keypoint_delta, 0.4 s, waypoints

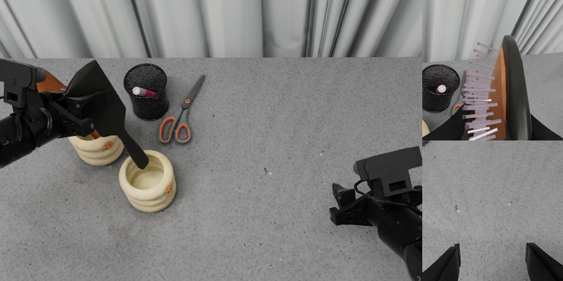R 228 659 273, -18 70 69, 97 1 25, 54. L -188 563 383, 57 40 71, 82 -34 -46, 26. Camera 861, -1 88 48, 100 1 0

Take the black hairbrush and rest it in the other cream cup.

R500500500496500499504500501 L507589494480507512523489487
